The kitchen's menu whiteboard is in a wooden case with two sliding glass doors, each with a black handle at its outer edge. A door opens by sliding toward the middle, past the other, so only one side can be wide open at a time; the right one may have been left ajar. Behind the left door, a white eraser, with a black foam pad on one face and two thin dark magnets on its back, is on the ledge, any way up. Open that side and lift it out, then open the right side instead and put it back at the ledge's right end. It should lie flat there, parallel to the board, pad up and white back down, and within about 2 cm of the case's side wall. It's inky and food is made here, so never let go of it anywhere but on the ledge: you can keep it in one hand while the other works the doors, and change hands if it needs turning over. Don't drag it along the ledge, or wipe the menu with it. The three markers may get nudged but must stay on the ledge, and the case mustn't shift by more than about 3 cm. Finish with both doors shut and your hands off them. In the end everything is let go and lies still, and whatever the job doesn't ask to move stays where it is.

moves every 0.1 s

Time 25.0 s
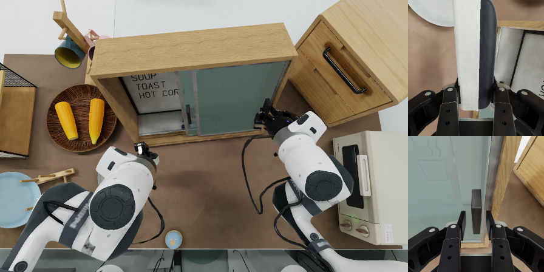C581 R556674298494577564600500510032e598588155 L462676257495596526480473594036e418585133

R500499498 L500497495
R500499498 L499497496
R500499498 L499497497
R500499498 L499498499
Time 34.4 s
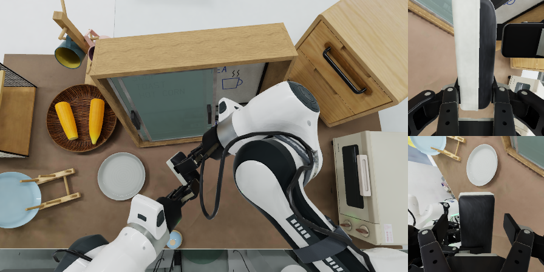C581 R490652254439573470552566554078e591595169 L498658242547571552565432534036e402586119

R492509496
R492509496
R492509496
R491509495
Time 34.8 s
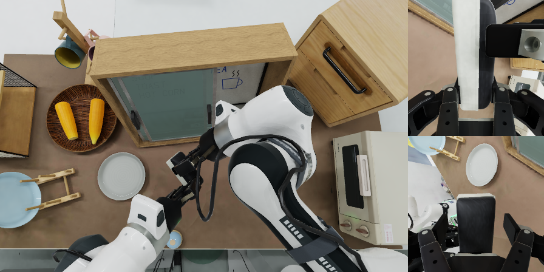C581 R488654253439573470552566554078e590595169 L498658242547571552565432534036e402586119

R493507496
R494505497
R496503498
R497502499
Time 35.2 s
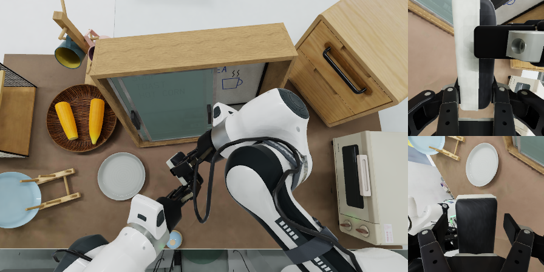C581 R487655252439573470552566554078e590595169 L498658242547571552565432534036e402586119

R497501499
R499501500
hold
hold
